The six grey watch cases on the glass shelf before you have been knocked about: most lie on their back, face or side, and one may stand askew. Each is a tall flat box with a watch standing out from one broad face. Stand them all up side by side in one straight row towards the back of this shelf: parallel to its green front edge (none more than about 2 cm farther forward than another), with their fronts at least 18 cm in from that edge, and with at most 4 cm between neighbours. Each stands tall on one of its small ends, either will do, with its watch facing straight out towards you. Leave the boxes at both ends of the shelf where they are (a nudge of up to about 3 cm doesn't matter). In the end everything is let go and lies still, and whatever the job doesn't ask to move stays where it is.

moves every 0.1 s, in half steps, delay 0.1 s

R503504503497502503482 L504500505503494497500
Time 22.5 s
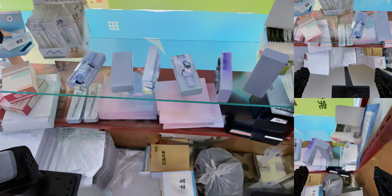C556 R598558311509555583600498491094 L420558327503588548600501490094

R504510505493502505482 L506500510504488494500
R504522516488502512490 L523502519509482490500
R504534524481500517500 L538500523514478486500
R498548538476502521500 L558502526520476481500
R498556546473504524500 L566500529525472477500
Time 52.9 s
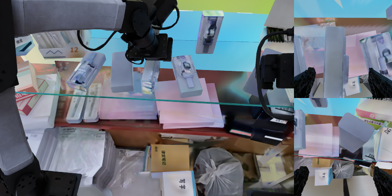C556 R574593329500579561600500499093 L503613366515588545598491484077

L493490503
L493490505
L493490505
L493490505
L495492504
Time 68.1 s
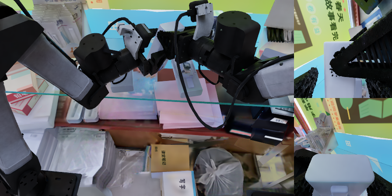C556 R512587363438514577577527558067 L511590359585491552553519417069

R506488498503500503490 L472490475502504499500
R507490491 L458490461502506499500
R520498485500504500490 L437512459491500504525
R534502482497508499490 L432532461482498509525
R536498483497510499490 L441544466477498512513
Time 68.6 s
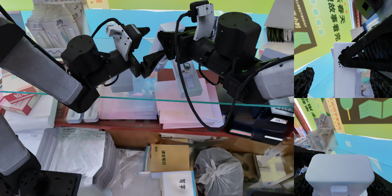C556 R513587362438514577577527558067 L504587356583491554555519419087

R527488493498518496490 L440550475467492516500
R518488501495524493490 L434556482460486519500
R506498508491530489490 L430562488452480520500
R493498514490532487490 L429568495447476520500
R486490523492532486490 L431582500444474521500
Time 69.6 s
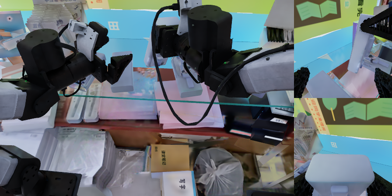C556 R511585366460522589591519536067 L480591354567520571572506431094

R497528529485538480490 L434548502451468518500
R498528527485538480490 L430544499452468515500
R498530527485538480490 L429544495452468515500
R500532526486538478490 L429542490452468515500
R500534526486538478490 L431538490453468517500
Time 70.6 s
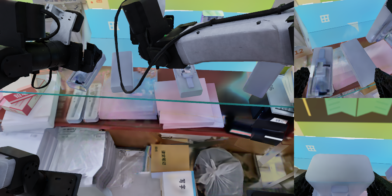C556 R502591382500533594600503499067 L456594357530561574593499463094

R503528527494512492490 L455534484465478510500
R511526526494510492490 L461534484469480509500
R516524524494510492490 L464530487473482507500
R524524522494510492490 L469524489474484506500
R524522521494508492490 L475522491478486505500
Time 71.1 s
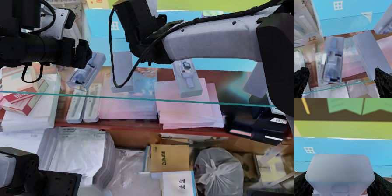C556 R498594386502533594600502497067 L449595356519570569596500473094

R520522518494508492490 L477520492480488504500
R515520515495506493490 L479520491482488503500
R511520517495506493490 L480518493484488502500
R512518512495504493490 L484518493485490500500
R510516513495504493490 L484518493485492500500
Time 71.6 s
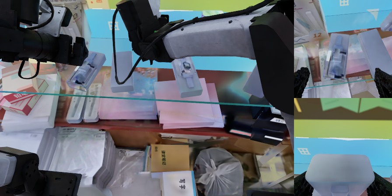C556 R501596390505534594600501494067 L446594356514574566597501477094

R511514511495504493490 L487516495485492500500
R508514510495504493490 L491516493487494501500
R508514508495504493490 L492516492487494501500
R509514505495502493490 L492520492487494501500
R508512503495502493490 L494520492487494501500
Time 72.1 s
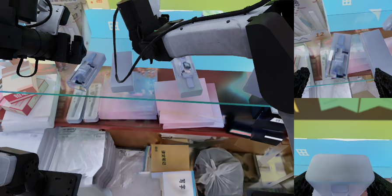C556 R501597391506534594600501493067 L445594357513575565598501479094

R508512503495502493490 L495518493489496500500
R508512503495502493490 L495518493488496498500
R508512503495502493490 L495516493489496500500
R507512501495502493490 L496510495493498499500
R506510498496502495490 L498504496
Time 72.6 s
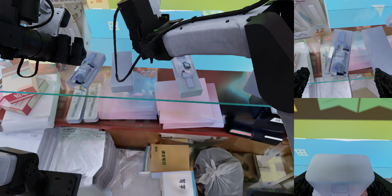C556 R502597392506534594600500493067 L444596356511577562598501481094

R503506497
hold
hold
hold
hold
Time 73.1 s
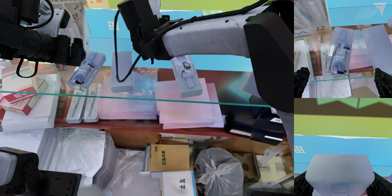C556 R502599391507536593600498493067 L444597356511578561598501482094

R502496510
R501496519502500499490
R505496537504500500490
R512502549
R512508551503500501490
R508512546503500503490
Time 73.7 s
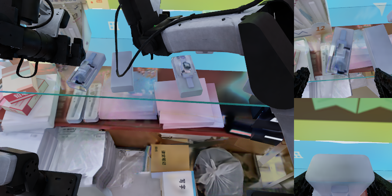C556 R503598397510535593600498491067 L444597356511578561598501482094

R498514527
R488516514502494504490
R485506506502492506490 L503500501500500500500
R484498504502492506490 L505502502499498498500
R484498504502494506490 L507506501497496497500
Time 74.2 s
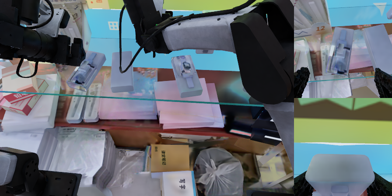C556 R506601401512535593599496488067 L444597356511578561598501482094

R484498504502494506490 L510508502495494498500
R484498504502494506527 L515516505492494497500
R486498504502494506527 L521520504490492498500
R488498503502494506521 L527526502488492496500
R490500502502494504500 L531528502485490495500
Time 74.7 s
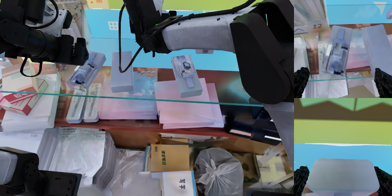C556 R505601401511534593599498489093 L446599356512580559599497484094

R495500493501498502500 L532528504483488496500
R501498482 L534532503481486497500
R503490460499502498500 L536534503478486498500
R506480441 L537534500476486499500
R501476419493500499500 L539534499476486499500
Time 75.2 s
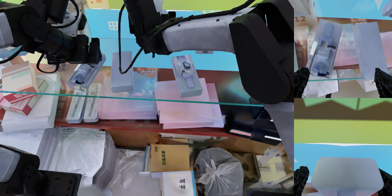C556 R504603400509535593600498491093 L455603358514585550599491488094

R493454405489494505500 L538534497476486499500
R510448405480490508500 L538534497474484500500
R533466408467488509500 L539536495472484501500
R553490413456486509500 L541534494472486501500
R560514415448484506500 L539536490470488501500
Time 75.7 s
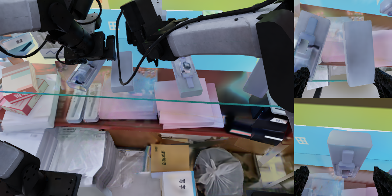C556 R502600386500544590600499500093 L464607361514591540599486496094

R570528417444482506500 L537536489471488503500
R574534417441482505500 L536536487471490503500
R573534414442482507500 L534534482471492503500
R567532412442482507500 L531532481471492503500
R564532409442482507500 L525532481474494504500
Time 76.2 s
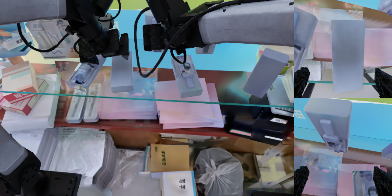C556 R513605377489568573599505510093 L472611364513595530599485504094

R564534409441482505500 L520532481474496506500
R565538410442484502500 L512532478475498508500
R562536414446486501500 L508532477478498509500
R549528424456488499500 L503530475480500508500
R540522434462492496500 L500530474482500508500
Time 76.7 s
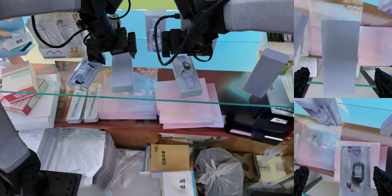C556 R523612369481585549598513514093 L476613365512597523599486507094

R535520442467494494500 L498530475484502509500
R532518452469496493500 L498528475484502509500
R530514462475498493500 L499526477486502508500
R521516472477500492500 L499524477486502508500
R517524473476500490500 L499524477486502508500
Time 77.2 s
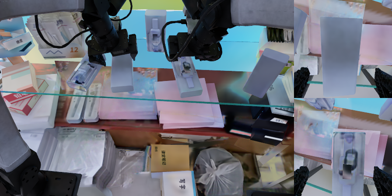C556 R527614364481590538598515515093 L476614365511597520599487508094

R514528477478500489500 L499526477486502508500
R515526474478500489500 L499526477486502508500
R515522474481500491500 L497526477486502508500
R512518478484500492500 L497524477488502507500
R514514477484500493500 L497522477488502507500
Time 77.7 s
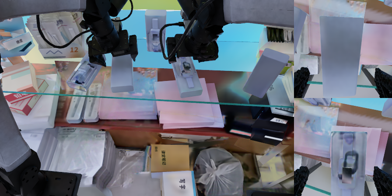C556 R527617366483593533598513514093 L476615365510598519599488508094

R515512474486500493500 L499522477488502507500
R516510472486500493500 L499522477488502507500
R516510472486500493500 L498518479490502506500
R516508472486500493500 L496512486493500505500
R516508472486500493500 L497504493
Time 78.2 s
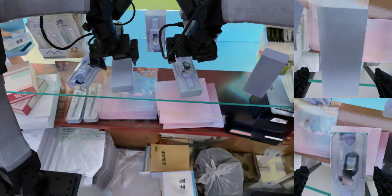C556 R526617366483593533598513514093 L476617363508599515599491507094

R514508477489500494500 L498502496
R511508480491500495500
R508504488495500498500
R506502493
R503502497
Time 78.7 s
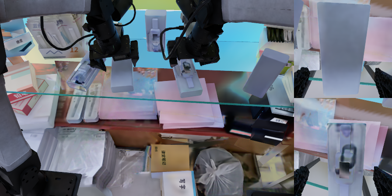C556 R528618363486595528598511514093 L476618362507599514599491508094

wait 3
R507510484490500496500
R514518470478498489500
R513534469467498483500
R511548474459498478500
R505558487459500480500
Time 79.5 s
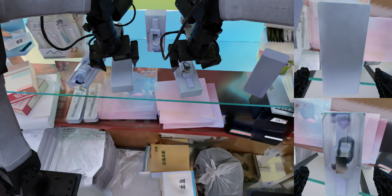C556 R529621361490598519599508514093 L476618362507599514599491508094

R503560492462500481500
R502546495472500485500
R501532497481500491500
R503514492488500492487
R503504492491500495487
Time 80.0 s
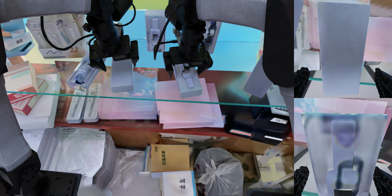C556 R528631362498600503599502513090 L476618362507599514599491508094

R505502491494500496493
R505504491494500496500
R505506491494500496500
R505506491494500496500
R504506494
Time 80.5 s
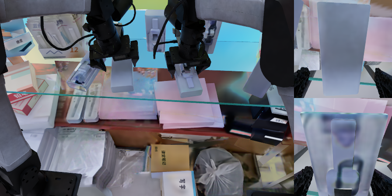C556 R528630362499600502599501513081 L476618362507599514599491508094

R502504495
R501502497499500498468
R500500500500500500468
R498500501500500500482
R498500501501500502482
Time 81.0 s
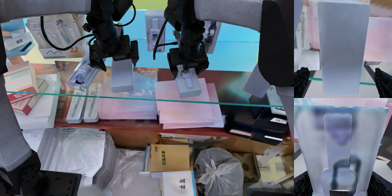C556 R529631361500600499599500513067 L476618362507599514599491508094

R498500501501500502482
R504488490495500498490
R510478476491500495490
R499454503506502500490
R484436530523504503490
R474426530541502505490
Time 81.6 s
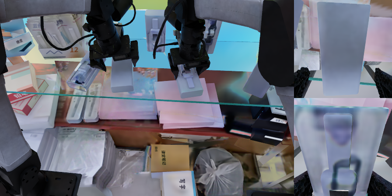C556 R529630360501600497599500513067 L476618362507599514599491508094

R472418520552502505490
R474414511560504503490
R470406517568504507490
R474408530573506509490
R482414540574508511490
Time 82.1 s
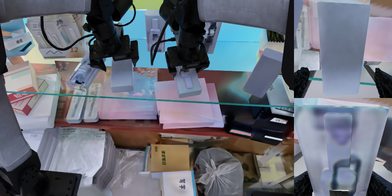C556 R527623357502599516599496515067 L476618362507599514599491508094

R484416545576510510490
R485414547576510512490
R482408551577512514490
R483402553578512515490
R482396557581512518490
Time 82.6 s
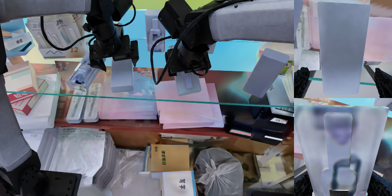C556 R526618357502591541599492514067 L476618362507599514599491508094

R485394558581512518490
R486392560582512520490
R485386563584512519490
R485386563584512519490
R486384560585512521490
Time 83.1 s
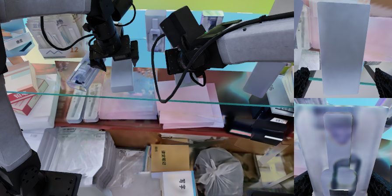C556 R526614362501574567599491509067 L476618362507599514599491508094

R488384559585514521490
R491384556587514522490
R493386551585514523490
R495400545583514522490
R499418539579516519490
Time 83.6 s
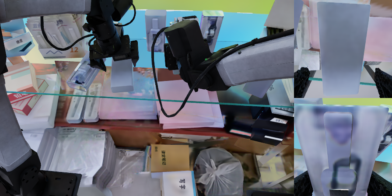C556 R525606371501543590600492502067 L476618362507599514599491508094

R502426536577516518490
R505432533572514518490
R507430532570512518490
R510448535557510518490
R512460534543508515490
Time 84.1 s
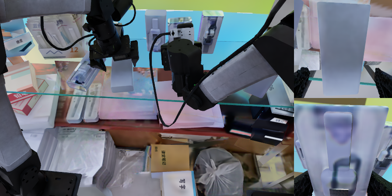C556 R524609378504516599600492497067 L476618362507599514599491508094

R513458536533508517490
R511450537529508518490
R504446526527504519490
R504450524524504516490
R505452524522502517490
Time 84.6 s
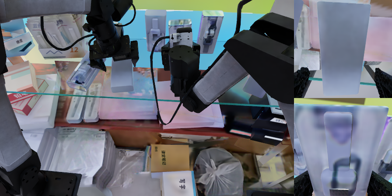C556 R525613383507510599599491494067 L476618362507599514599492508094

R504450526522502517490
R505450524522502517490
R503452523521502515490
R500452515521500515490
R500454515521500515490
